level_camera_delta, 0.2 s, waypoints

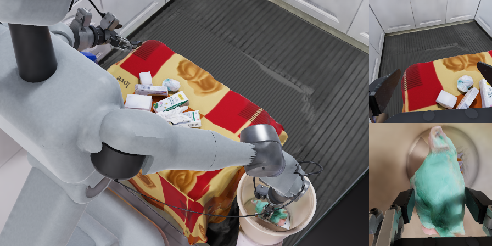R 313 1485 495, 0 100 -1, 58 1 81, 64. L -175 1041 958, 61 57 55, 67 -1 -74, 100. Camera 1810, 0 86 51, 100 0 0

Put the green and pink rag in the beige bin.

R506506499501500499489
